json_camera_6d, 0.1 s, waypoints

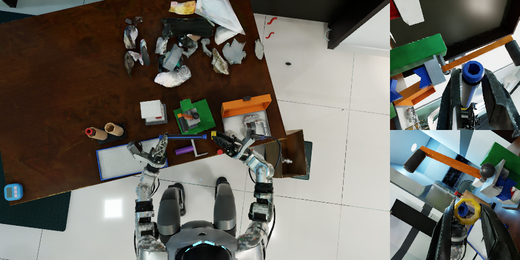R 68 19 1022, -83 -52 -19, 5 -41 91, 25. L -99 22 1027, 38 -86 -33, -4 34 -94, 18. Camera 1189, 0 -10 -99
{"right": {"position": [0.068, 0.019, 1.022], "rotation": [0.554, -0.746, -0.370, 0.049, -0.414, 0.909], "gripper": 0.025}, "left": {"position": [-0.099, 0.022, 1.027], "rotation": [-0.922, -0.376, -0.091, -0.045, 0.337, -0.941], "gripper": 0.018}}

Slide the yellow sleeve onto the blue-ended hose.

{"right": {"position": [0.062, 0.021, 1.021], "rotation": [0.553, -0.749, -0.366, 0.056, -0.405, 0.913], "gripper": 0.000}, "left": {"position": [-0.099, 0.022, 1.027], "rotation": [-0.922, -0.376, -0.088, -0.048, 0.336, -0.940], "gripper": 0.000}}
